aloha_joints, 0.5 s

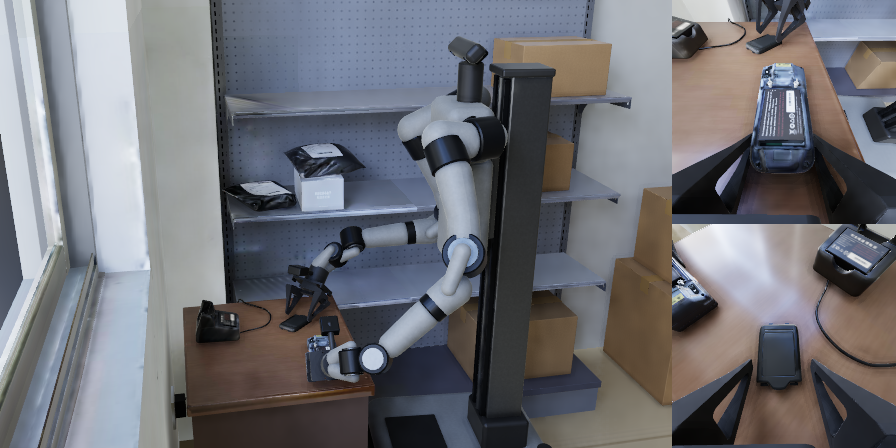R joints 33 7 -5 -118 -40 25 -54, 399 -67 21, 46 54 -71, 75 -66 -1, 70. L joints 2 41 -17 -67 4 -35 -68, 347 196 13, 5 -84 -54, -100 -6 0, 67. Camera 494 1736 935, -10 -93 -34, -99 11 0
[0.026, 0.713, -0.291, -1.167, 0.061, -0.614, -1.191, 0.75, 0.572, 0.114, -0.095, -2.059, -0.701, 0.436, -0.939, 0.78]

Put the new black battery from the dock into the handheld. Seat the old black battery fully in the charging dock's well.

[0.021, 0.723, -0.301, -1.193, 0.072, -0.590, -1.194, 1.00, 0.431, 0.170, -0.223, -2.124, -0.855, 0.584, -1.031, 0.80]
